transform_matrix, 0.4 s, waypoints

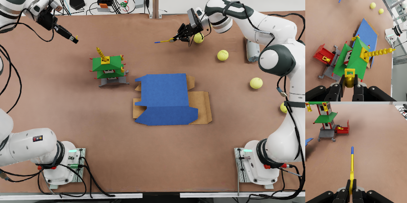R 687 -111 112, -13 82 -56, 99 15 -1, 7. L 540 425 284, -34 -72 -60, -65 -28 71, 19. Camera -81 21 1039, 35 1 -94, 0 -100 -1
right matrix: -0.074 0.989 -0.132 0.687 0.556 0.150 0.818 -0.111 0.828 -0.013 -0.560 0.112; gripper: 0.007
left matrix: 0.677 -0.651 -0.343 0.540 -0.634 -0.279 -0.721 0.425 0.374 0.705 -0.602 0.284; gripper: 0.019

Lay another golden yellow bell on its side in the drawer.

right matrix: -0.074 0.988 -0.132 0.687 0.556 0.151 0.817 -0.111 0.828 -0.013 -0.561 0.112; gripper: 0.000
left matrix: 0.762 -0.464 -0.451 0.578 -0.646 -0.506 -0.571 0.401 0.037 0.727 -0.686 0.282; gripper: 0.000
